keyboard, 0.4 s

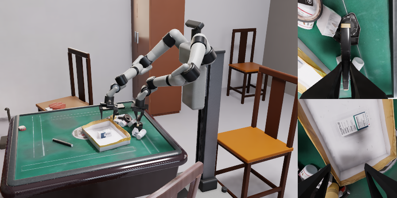R -253 756 1732, -11 96 -26, -97 -15 -17, 67. L -63 757 1710, -9 100 -2, 100 9 -2, 15. Camera 840, 0 34 94, 100 0 0

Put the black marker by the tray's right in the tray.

R> f2 w55 i3 e13 l4 x18 L> a47 r1 s38 k1 q7 j4 x6
